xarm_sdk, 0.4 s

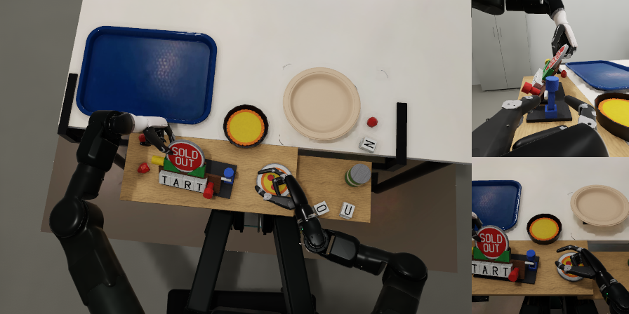R 418 14 100, 14 99 -3, 99 -14 -3, 32, tips 0 99 182, 1 145 181, -8 100 123, -30 101 120, -51 110 120. L 473 255 114, -54 -65 -54, 76 -10 -64, 5, tips 12 114 182, 11 138 182, 14 106 127, 37 110 123, 59 116 121. Camera 226 54 1233, 22 2 -98, 9 -100 0
right.set_servo_cartesian([417.7, 13.9, 100.2, -130.6, -87.8, 32.4])
right.set_gripper_position(385)
right.move_thumb(-0.3, 99.3, 182.5)
right.move_index(0.8, 145.2, 180.6)
right.move_middle(-7.9, 100.3, 123.4)
right.move_ring(-29.8, 100.9, 120.1)
right.move_little(-51.3, 110.0, 120.0)
left.set_servo_cartesian([473.2, 254.9, 114.0, -129.8, 33.1, 115.9])
left.set_gripper_position(62)
left.move_thumb(11.6, 114.1, 181.7)
left.move_index(10.7, 138.3, 181.7)
left.move_middle(14.4, 105.7, 127.1)
left.move_ring(36.8, 110.2, 123.1)
left.move_little(58.9, 116.0, 120.7)

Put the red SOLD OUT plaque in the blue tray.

right.set_servo_cartesian([417.9, 13.8, 100.3, -131.4, -87.8, 33.1])
right.set_gripper_position(443)
right.move_thumb(-0.3, 99.6, 182.4)
right.move_ring(-29.7, 100.9, 120.0)
left.set_servo_cartesian([479.5, 254.6, 120.5, -130.4, 33.4, 115.5])
left.set_gripper_position(0)
left.move_ring(36.8, 110.2, 123.0)
